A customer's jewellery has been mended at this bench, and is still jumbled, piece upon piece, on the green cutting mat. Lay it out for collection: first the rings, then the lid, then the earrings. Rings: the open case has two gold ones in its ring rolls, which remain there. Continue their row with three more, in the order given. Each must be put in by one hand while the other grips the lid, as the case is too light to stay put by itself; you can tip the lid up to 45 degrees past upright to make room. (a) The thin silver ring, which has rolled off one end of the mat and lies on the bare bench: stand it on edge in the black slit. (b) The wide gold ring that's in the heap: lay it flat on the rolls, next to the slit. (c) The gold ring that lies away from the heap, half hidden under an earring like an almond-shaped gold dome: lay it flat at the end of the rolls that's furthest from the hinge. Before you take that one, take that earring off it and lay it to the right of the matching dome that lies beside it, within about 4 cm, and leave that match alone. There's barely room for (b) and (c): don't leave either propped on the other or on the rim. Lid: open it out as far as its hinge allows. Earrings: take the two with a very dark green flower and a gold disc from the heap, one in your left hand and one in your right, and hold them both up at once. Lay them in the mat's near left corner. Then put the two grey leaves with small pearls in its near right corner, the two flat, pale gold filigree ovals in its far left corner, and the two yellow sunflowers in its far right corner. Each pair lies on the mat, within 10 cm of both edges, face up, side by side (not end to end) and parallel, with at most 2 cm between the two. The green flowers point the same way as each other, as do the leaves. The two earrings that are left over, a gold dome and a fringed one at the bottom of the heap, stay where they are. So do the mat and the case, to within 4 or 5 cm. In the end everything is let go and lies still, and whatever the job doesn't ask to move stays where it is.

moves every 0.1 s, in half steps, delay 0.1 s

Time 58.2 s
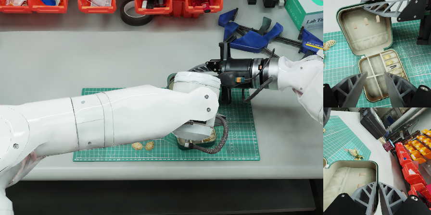C555 R519689414410533527491424565004e586634320 L518697385509588547598501478027e440621320

R500502502496504498500 L446506529496524500500
R500504504494506494500e512492493 L446508527496522500500
R500504502492508492500e513486491 L446508529498522500504
R498504504491508489500 L446508529498524500500
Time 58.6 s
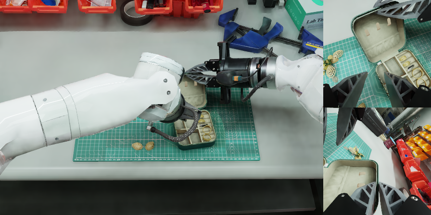C555 R519690415412538529491428568004e587632319 L508698391518589542591501460028e430623318

R498506504491508487500 L444508531498522500500
R498508506489510487500 L446506531498522500500
R498508506489510485500 L448506529500522498500
R496508504489510485500 L448506531500522496500
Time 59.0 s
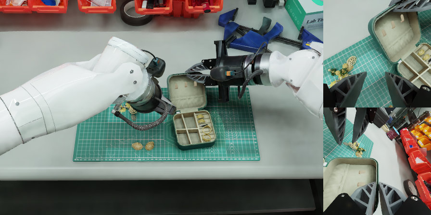C555 R519692416419549532490434575004e587628319 L497699397525589538582501443030e423625315

R496502502494504492500 L469506516498512498500e490486491
R496500500496502494500 L471504516500508498500e496474494
R500504504494504494500 L467504518502516502500
R498502504494504494500 L459508520500512500500
